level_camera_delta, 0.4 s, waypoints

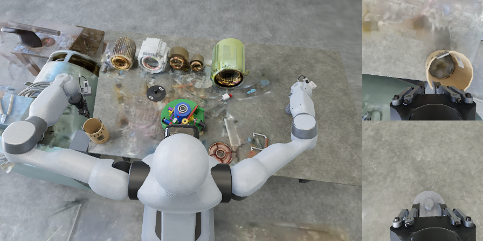R 756 1193 754, 42 86 29, 57 0 -82, 36. L -514 1109 607, 0 100 0, 21 0 -98, 16. Camera 1291, 1 89 46, 100 -1 0

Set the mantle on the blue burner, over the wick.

R502502501499500501464 L500500499500500500501
